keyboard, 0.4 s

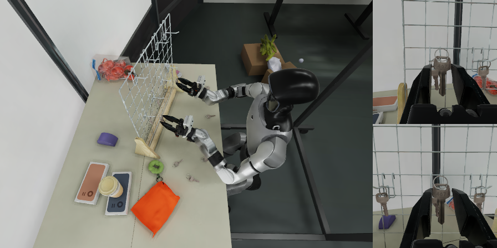R -33 631 611, -89 -40 24, 26 0 96, 24. L -89 635 409, -88 -41 26, 29 0 96, 24. Camera 885, 0 85 52, 100 0 0

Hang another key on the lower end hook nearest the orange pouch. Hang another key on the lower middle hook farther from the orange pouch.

R> a9 f4 w2 x5 L> a8 f3 w2 x5
